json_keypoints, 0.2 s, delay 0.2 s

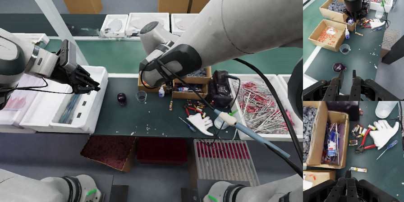R 482 -91 128, 1 -32 -95, -100 -2 0, 2. L 387 244 262, 19 -54 -82, -94 -34 0, 25. Camera 53 -13 702, 52 4 -85, 4 -100 -2
{"right": {"points": [481.3, -52.3, 242.0, 493.5, -90.7, 128.4, 471.3, -91.1, 128.4]}, "left": {"points": [364.1, 308.2, 360.5, 366.4, 236.0, 262.1, 408.2, 251.4, 261.9]}}

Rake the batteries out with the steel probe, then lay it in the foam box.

{"right": {"points": [483.3, -51.8, 256.2, 494.3, -90.3, 142.6, 474.3, -90.6, 142.5]}, "left": {"points": [365.0, 302.5, 366.8, 367.6, 231.1, 267.9, 409.3, 247.1, 267.5]}}
